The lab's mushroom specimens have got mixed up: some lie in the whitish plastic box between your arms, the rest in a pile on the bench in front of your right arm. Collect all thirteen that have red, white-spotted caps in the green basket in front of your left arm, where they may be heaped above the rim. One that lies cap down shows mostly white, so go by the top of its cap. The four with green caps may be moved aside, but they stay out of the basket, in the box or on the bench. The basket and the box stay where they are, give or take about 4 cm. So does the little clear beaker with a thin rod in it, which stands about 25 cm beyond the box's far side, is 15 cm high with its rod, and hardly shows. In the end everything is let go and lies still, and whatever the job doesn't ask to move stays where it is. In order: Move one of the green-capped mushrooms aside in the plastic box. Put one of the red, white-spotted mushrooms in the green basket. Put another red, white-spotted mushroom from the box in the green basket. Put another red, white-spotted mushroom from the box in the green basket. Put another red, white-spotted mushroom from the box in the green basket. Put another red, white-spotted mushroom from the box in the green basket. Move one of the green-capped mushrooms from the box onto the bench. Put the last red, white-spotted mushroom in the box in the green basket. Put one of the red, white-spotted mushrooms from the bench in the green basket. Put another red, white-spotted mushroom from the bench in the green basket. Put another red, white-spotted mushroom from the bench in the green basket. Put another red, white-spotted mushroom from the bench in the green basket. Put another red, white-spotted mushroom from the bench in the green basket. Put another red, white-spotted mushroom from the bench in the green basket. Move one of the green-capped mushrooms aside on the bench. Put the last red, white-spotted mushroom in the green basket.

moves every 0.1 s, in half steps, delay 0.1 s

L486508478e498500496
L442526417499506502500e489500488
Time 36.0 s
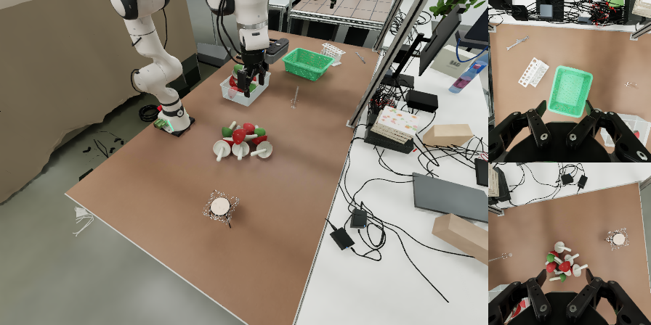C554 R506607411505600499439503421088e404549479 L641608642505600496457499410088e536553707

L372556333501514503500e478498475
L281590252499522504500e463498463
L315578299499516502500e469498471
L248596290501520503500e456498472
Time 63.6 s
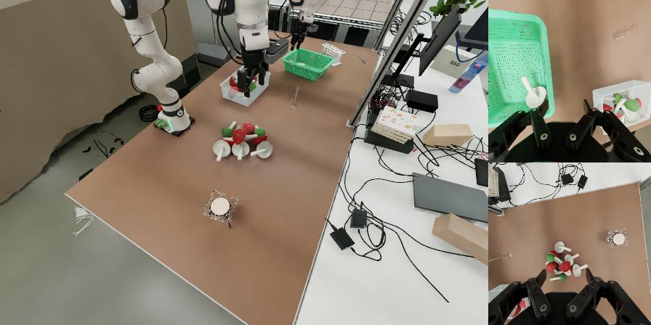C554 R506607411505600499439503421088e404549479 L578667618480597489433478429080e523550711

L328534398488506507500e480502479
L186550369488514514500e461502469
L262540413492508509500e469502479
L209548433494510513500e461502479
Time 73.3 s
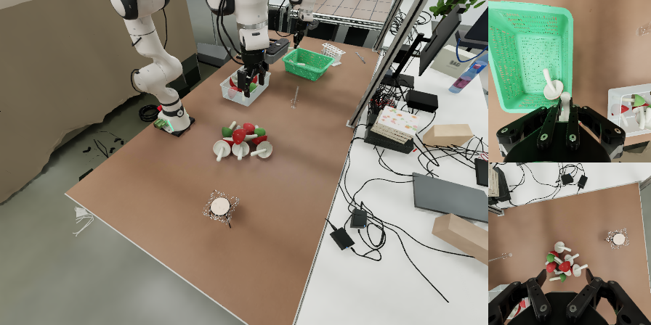C554 R506607411505600499439503421088e404549479 L595666642490599497438491422020e521549718

L593504534500502493490
L596508534501502491490
L597510532501504491490
L600512531501504491490
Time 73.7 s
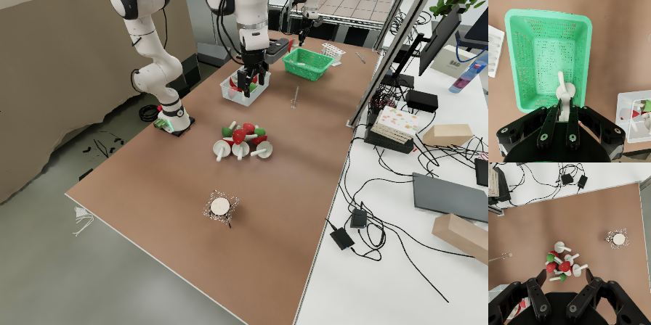C554 R506607411505600499439503421088e404549479 L605665650493600498440494420020e523550718

L601516530501502491490
L602518531502502489490
L599532529502502489490
L594546525502502489490
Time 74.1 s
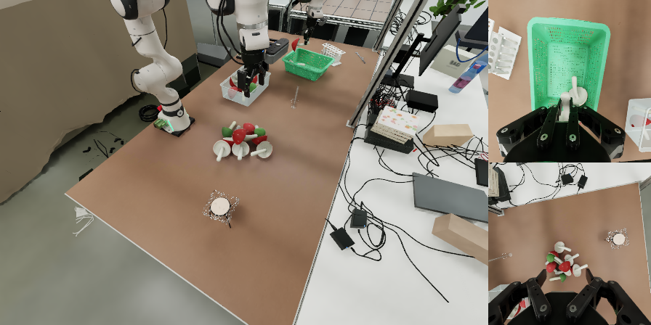C554 R506607411505600499439503421088e404549479 L617667657496600500442498418020e527550716

L578566517501504491490
L566582509499506494490
L549594499499508497490
L536602493499508497490
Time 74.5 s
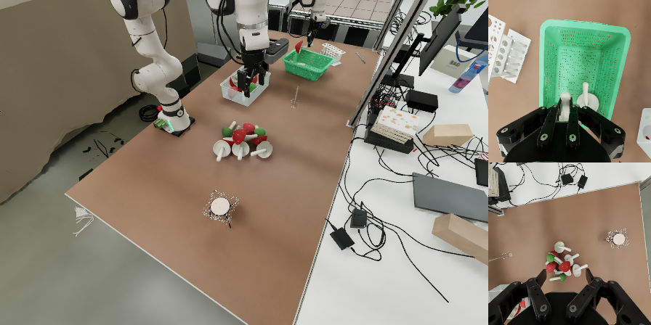C554 R506607411505600499439503421088e404549479 L625676662499600501443500418020e533552712

L526604486497508498490
L520602485497506498490
L516590484494506498490
L513578485494506498490
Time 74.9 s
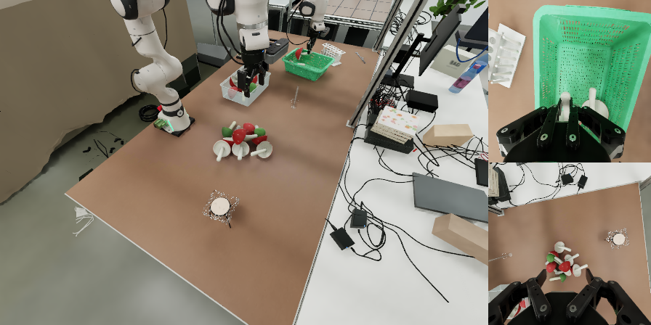C554 R506607411505600499439503421088e404549479 L626689662499600503443502418020e540554706

L513566485494506498490
L513560485494506498490
L511544483494506498523
L511530483494506498523
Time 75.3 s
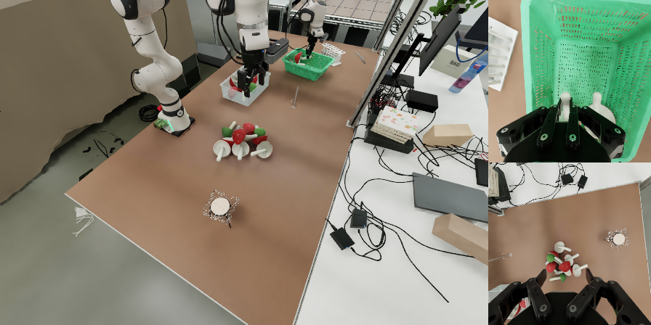C554 R506607411505600499439503421088e404549479 L627697662499600503443501418020e544556702

L511520483494506498523
L511512483495506497513
L511490483495506497500
L510470482495506497500
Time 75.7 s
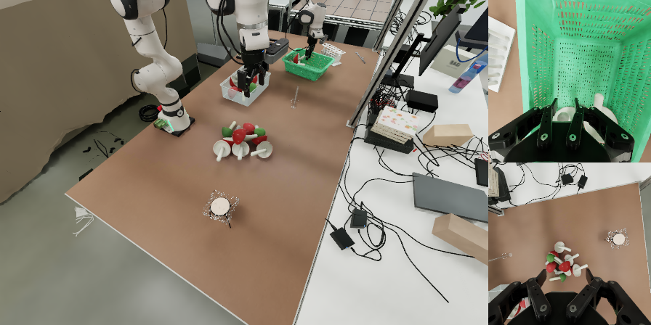C554 R506607411505600499439503421088e404549479 L627698662499600502442501418042e544556702

L507442486494504498500
L506416487496504499500
L493386488
L486366488
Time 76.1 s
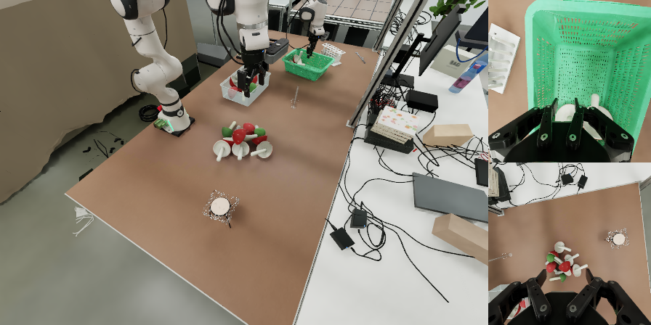C554 R506607411505600499439503421088e404549479 L628690660500600500442500419042e540555705

L469370481508500491538
L453382473518494481538
L434404462524488475535
L420422458525486474526
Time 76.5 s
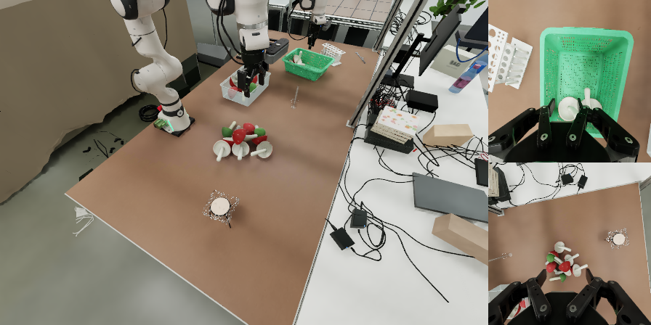C554 R506607411505600499439503421088e404549479 L625671657507600506443509418063e531551712

L426442467523488477517
L438454477521488480508
L462472491513492487500
L482486502507494493500
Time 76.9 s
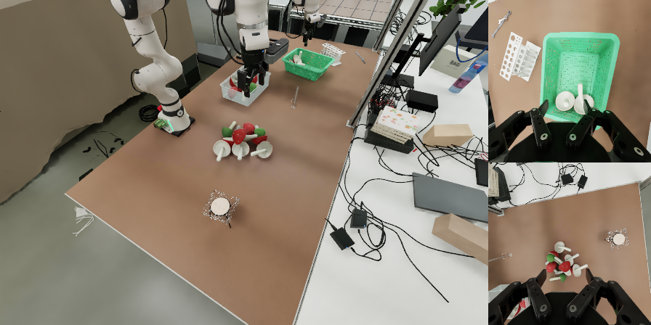C554 R506607411505600499439503421088e404549479 L615664651517597516448523418081e524550715

L493496507505496496500
L496498509
L496498509
L496498507
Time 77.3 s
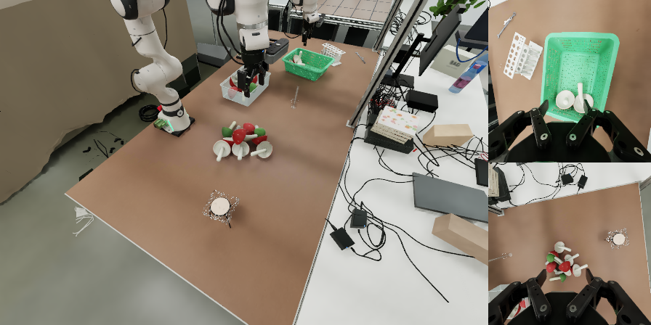C554 R506607411505600499439503421088e404549479 L615663651518597518449525417081e523550715

L497498505
L496498502
L496498499
L497498498
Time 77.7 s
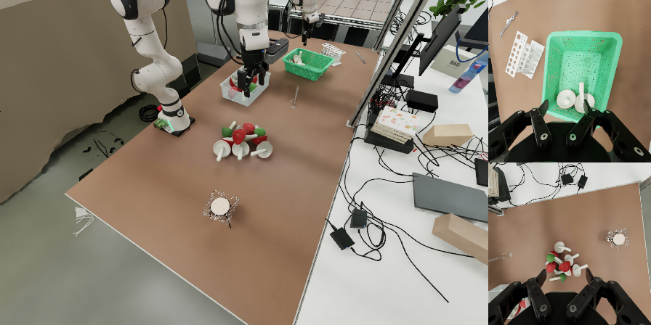C554 R506607411505600499439503421088e404549479 L614663652518596519450526417081e523550716

hold
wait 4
L494502491e501500498
L474504463e501500491
L442510425e505502479
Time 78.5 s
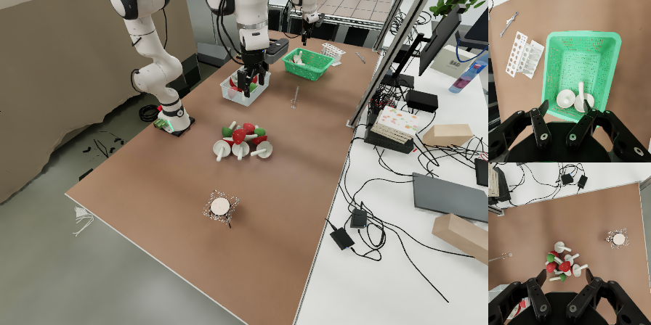C554 R506607411505600499439503421088e404549479 L613663651519596519450526417081e522550715

L403516383500498500500e505504465
L360524350e506506448
L319534329502496501500e507508432
L281540320503494502500e506512420
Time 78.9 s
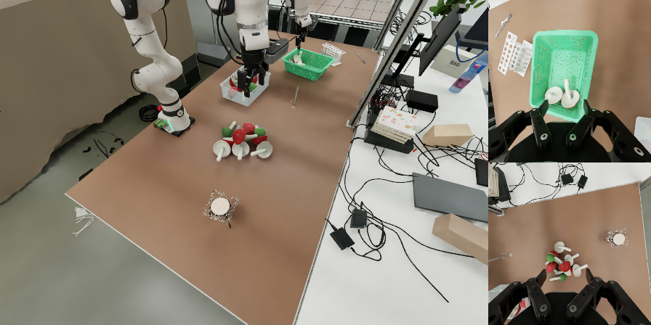C554 R506607411505600499439503421088e404549479 L594665633521596519450527418081e521550712

L343532369502494504500e512510433
L321534379502494504500e507512430
L293538388502494504500e500516425
L242542392504494505500e487518419
